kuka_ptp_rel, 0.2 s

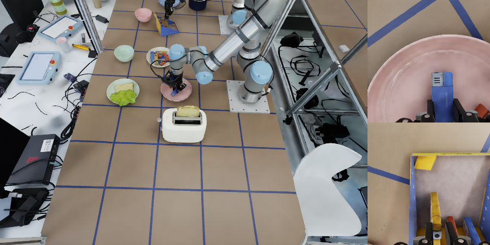R joints 81 -78 120 -146 -82 -209, 560 -293 96, 24 10 -97, -36 93 0, 18. L joints -75 -103 -127 -39 90 -43, 465 361 28, 0 0 -100, 85 -53 0, 25. Camera 456 1138 999, -4 -49 -87, -100 -1 5

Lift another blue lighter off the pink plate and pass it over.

R: PTP_REL {A1 0.44, A2 -0.94, A3 -0.36, A4 1.23, A5 0.42, A6 0.94}
R: GRIP(34.5)
L: PTP_REL {A1 -0.02, A2 1.13, A3 0.59, A4 -1.92, A5 -0.52, A6 1.03}
L: GRIP(0.2)
